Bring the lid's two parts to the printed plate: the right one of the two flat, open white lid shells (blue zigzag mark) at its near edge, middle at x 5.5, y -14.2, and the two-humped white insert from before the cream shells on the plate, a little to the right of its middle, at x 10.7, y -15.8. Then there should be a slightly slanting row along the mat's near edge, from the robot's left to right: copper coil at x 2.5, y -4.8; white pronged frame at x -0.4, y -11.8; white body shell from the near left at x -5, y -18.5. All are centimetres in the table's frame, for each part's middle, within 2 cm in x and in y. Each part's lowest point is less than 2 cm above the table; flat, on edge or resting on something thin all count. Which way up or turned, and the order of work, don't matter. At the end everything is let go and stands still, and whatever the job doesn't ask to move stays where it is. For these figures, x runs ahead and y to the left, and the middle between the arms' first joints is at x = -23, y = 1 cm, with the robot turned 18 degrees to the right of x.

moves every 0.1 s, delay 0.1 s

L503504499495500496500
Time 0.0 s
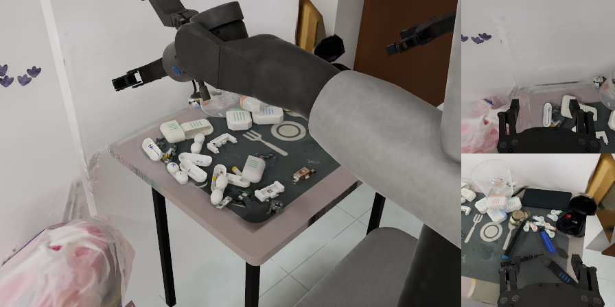C537 R579605477432559543555502583072e684533405 L464601436448554566579501561073e550565331

L506508498491500493500
L510508500485501489500
L515513499480502484500
L515510502479502484500
L513512501479502484500
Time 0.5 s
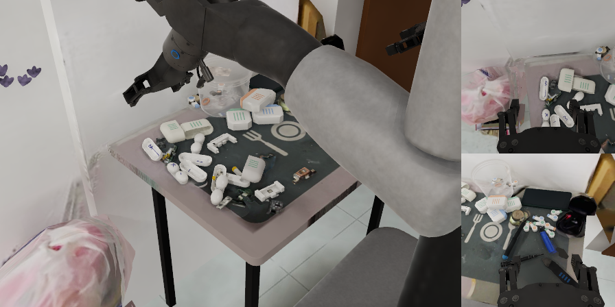C537 R579605477432559543555502583072e684533405 L470608434463578550580500560073e541566337

L512517495476506487500e397460498
L515524490471510486500e394449507
L515531485468516488500e398440515
L512534480467521492500e406434523
L503534478471527498500e422435527
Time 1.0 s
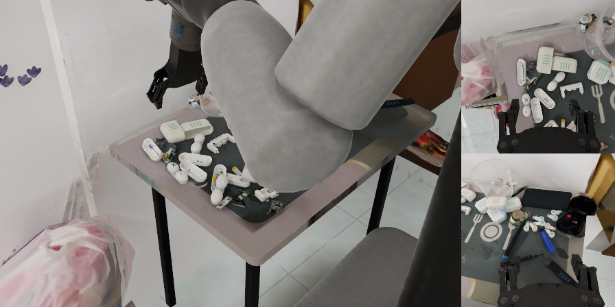C537 R579605477432559543555502583072e684533405 L481615438485594532587497549073e512555341

L496530483479529503500e446445529
L500526492485529504500
L506523499489528503500
L510520503491526501500
L508518502491524502500e489473538
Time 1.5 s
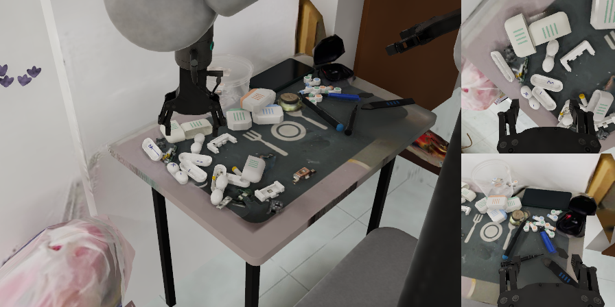C537 R579605477432559543555502583072e684533405 L485629434494599508600506501073e490534355

L504512502494517502500e493478530
L500507501496511502500
L498503500498504501500
hold
hold
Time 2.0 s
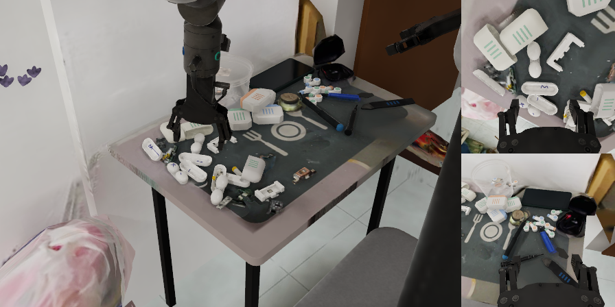C537 R579605477432559543555502583072e684533405 L487634434494600501598507479073e487526366

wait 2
L499503501
L498506502500501500500
L498511502500503500500
L497515502500503501500
L497515500
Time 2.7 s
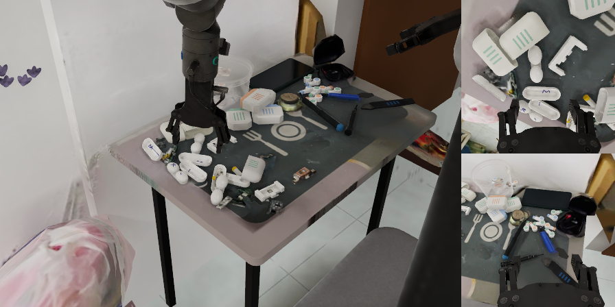C537 R579605477432559543555502583072e684533405 L486637435493600502597507477073e488527367

L499516499e503500510
L500513498e502499509
L497509499
L498505500500500500479
L501503500500500499479
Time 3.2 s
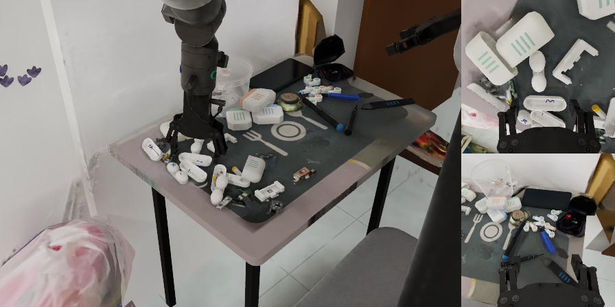C537 R579605477432559543555502583072e684533405 L485642436493600502597507476069e489527371

L501502499500500500485
L501502499500500500491
L502502499500500500491
L502502498500500500491
L502501498
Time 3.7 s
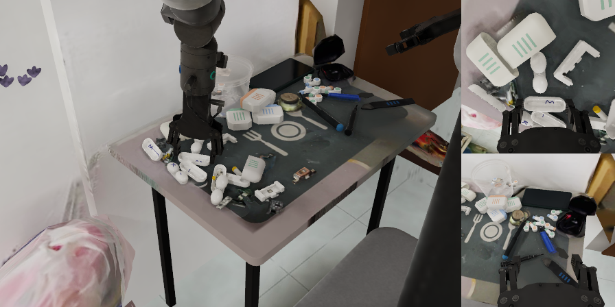C537 R579605477432559543555502583072e684533405 L485642436493600502597508476061e489528371

L502501498
L502502498
L502502498
L502495498
L502488498
L507479502500497499490
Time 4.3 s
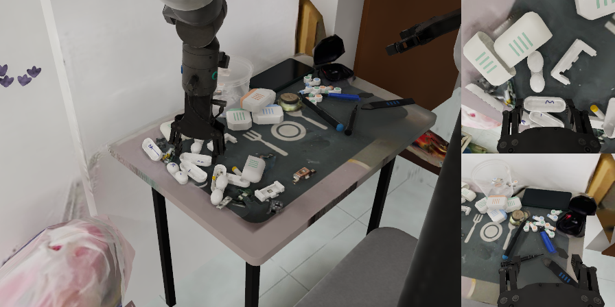C537 R579605477432559543555502583072e684533405 L486642435493600502597507476061e490528370

L512473507500495500490
L532480515501487500490
L549490521501480499490
L565497522501478496490e529540509
L566497524501477497490e530532515
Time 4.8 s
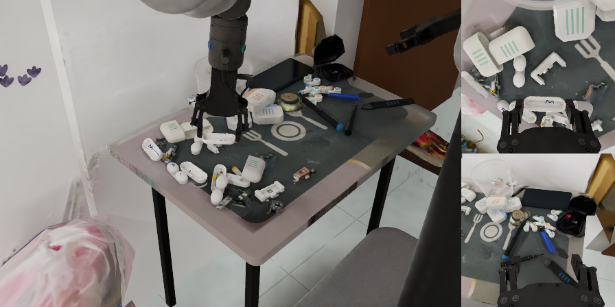C537 R579605477432559543555502583072e684533405 L499633440493600500600507498060e493535369

L565496524501475498490
L570496525500474498490e531521526
L570497523500474497490e530514530
L561498522500477499490
L542508515500484499490
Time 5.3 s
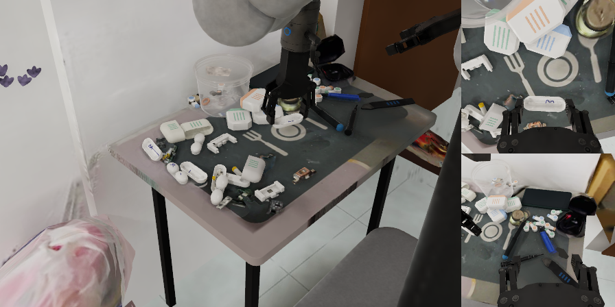C537 R579605477432559543555502583072e684533405 L529632452496600499591504541060e507545380

L532515511500490498490
L512522504499494500490e508497514
L505524501e503494512
L494517500
L496511500
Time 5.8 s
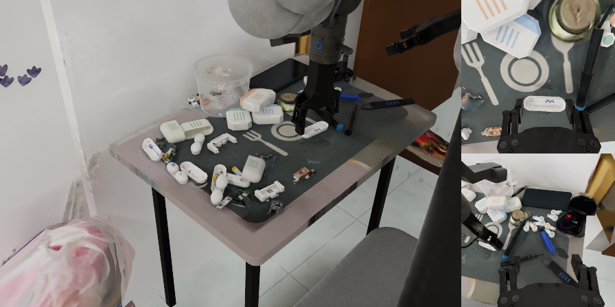C537 R579605477432559543555502583072e684533405 L540641456498600498585503553060e515547387

L499505501501501500514
L500502500500501500510
L499501498499500500507e496495504
Le496495504
L497499502
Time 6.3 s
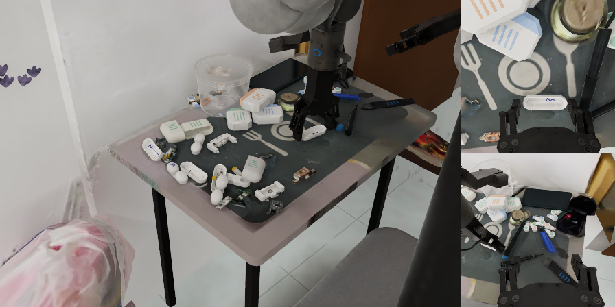C537 R579605477432559543555502583072e684533405 L541643455498600498585503553069e515547388

L498499502
hold
hold
hold
hold
hold
